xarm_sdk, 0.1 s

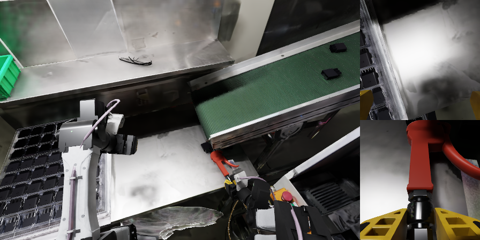R 275 -181 23, 77 41 -50, 47 -88 0, 24. L 269 276 301, 45 1 -89, 0 -100 -1, 94. Camera -59 30 841, 65 4 -76, 6 -100 0
right.set_servo_cartesian([275.5, -181.4, 23.4, 179.9, -60.1, 28.0])
right.set_gripper_position(215)
left.set_servo_cartesian([268.9, 275.6, 301.3, -179.3, -26.6, -0.5])
left.set_gripper_position(850)

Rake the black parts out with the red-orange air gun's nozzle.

right.set_servo_cartesian([265.1, -144.3, 19.5, 180.9, -59.2, 34.7])
right.set_gripper_position(0)
left.set_servo_cartesian([269.0, 275.6, 301.5, -179.3, -26.6, -0.6])
